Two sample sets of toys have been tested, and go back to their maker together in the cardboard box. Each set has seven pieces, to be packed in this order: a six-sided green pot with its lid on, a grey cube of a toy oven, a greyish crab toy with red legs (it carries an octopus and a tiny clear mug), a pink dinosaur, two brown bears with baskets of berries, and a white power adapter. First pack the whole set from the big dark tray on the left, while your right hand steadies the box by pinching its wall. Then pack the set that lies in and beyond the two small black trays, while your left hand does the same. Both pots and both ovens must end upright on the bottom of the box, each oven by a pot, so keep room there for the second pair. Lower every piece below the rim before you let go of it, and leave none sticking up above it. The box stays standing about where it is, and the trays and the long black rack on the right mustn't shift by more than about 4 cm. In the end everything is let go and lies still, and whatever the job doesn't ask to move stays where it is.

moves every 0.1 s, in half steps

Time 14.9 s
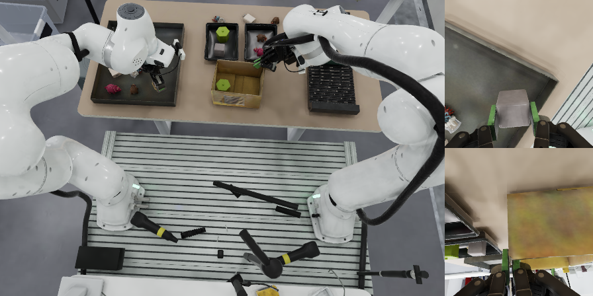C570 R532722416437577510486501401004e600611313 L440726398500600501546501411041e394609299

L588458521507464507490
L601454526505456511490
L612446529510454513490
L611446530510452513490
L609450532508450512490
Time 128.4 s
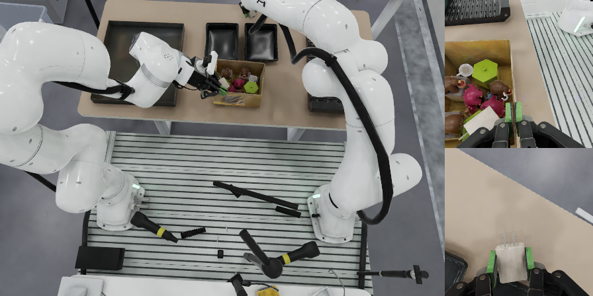C570 R531732491486596524587500549034e580654363 L503721386576565490487500401003e393610322

R493460391502478496490
R495456373502474496490
R496458364504472496490
R493458367504472496490
R497460368503474494490
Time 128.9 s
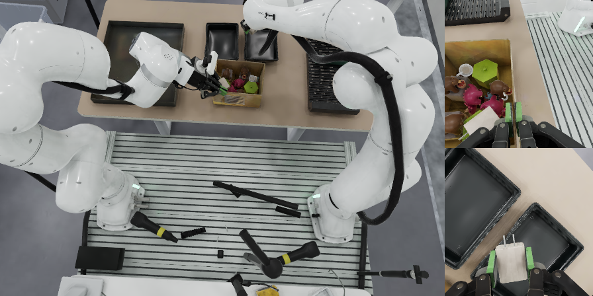C570 R528719455485596522571495570034e587624337 L503721386576565490487500401003e393610322

R496458367502472496490
R494464368503472497490
R496472364503472497490
R491486362504472496490
R490494361504472496490
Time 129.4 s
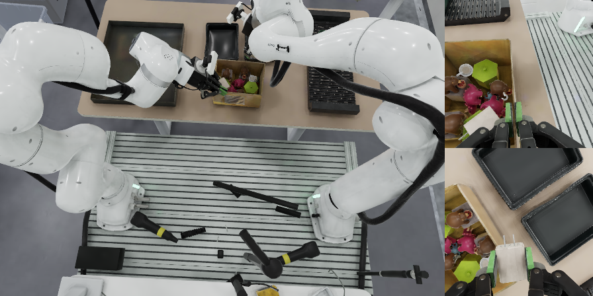C570 R527711423484597520552491585034e596611313 L503721386576565490487500401003e393610322

R492502375504476499490
R495504389503478500490
R498526431503486500490
R496546460501492499490
R496560493
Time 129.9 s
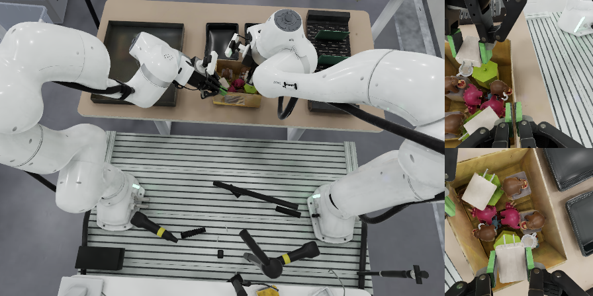C570 R526716399483597519537489592034e602609297 L503721386576565490487500401003e393610322

R496554501
R498540504
R500532503
R497516503501500501514
R497504503501500501508
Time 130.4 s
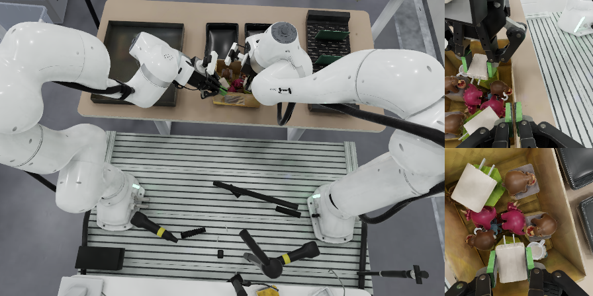C570 R525726399482597519537488592034e599609302 L503721386576565490487500401003e393610322

R499498501500500500508
hold
hold
hold
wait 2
R499466501
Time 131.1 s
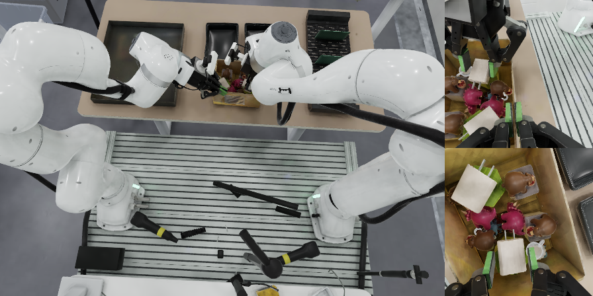C570 R525726399482597519537488592042e599609302 L503721386576565490487500401003e393610322

R497434503
R513422499497502500500
R528440495496506501500
R571468497493514501513
R601476493489520502513
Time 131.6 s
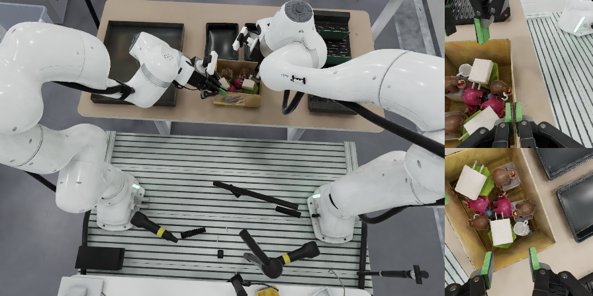C570 R535711399483597517544492589049e605609292 L503721386576565490487500401003e393610322

R619478489487524504516 L500500500500500500526
R612474491489524505507 L500500500500500500526
R581482493491516503505 L499500499500500500525
R555490495494510503500 L500496500500500500517
R520498498 L486468505500500500509
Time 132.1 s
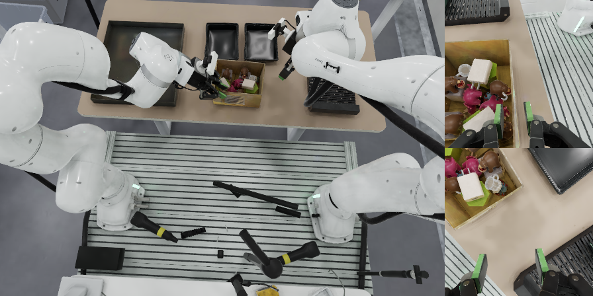C570 R557706398483598512558500581060e612610283 L503721386575565490487500401029e391610321

R506500497 L471442508
R497500497 L430434519501500507520
L402452524501502518520
L393466529501502521528
L400468531499500520520
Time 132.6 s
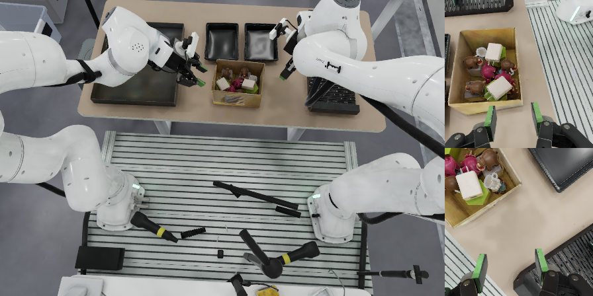C570 R557706398483598512559501581060e612610282 L482707393568573491487500401052e375612311

L427480522501500516512
L450484514500502511500
L481494504
L493500501
hold
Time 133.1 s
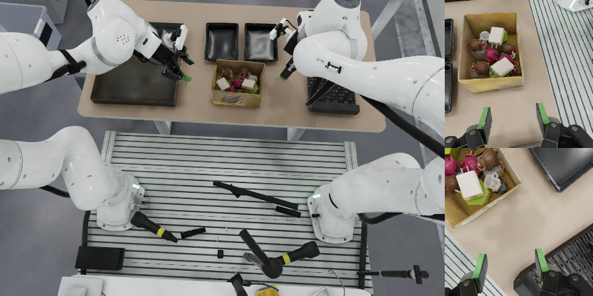C570 R557706397483598512559501581060e612610282 L474705396564577491486500401060e373613306

hold
hold
hold
hold
hold
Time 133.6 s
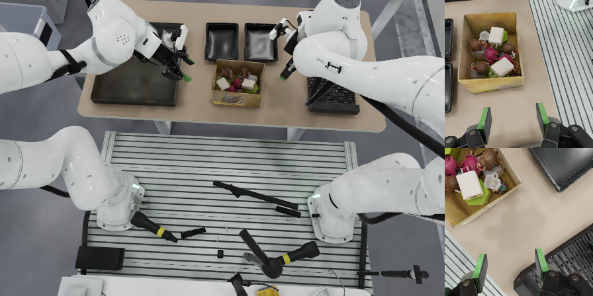C570 R557706397483598512559501581060e612610282 L474705396564577491487500401060e373613306

hold
hold
hold
hold
hold
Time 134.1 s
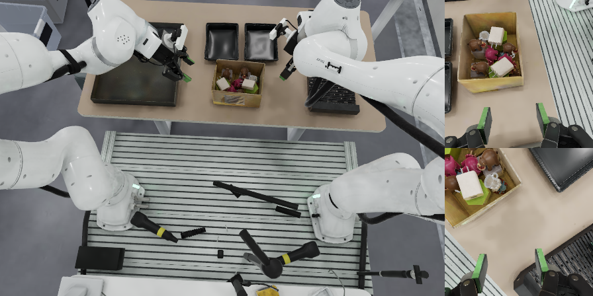C570 R557706397483598512559501581060e612610282 L474705396563577491487499401060e373613306

done
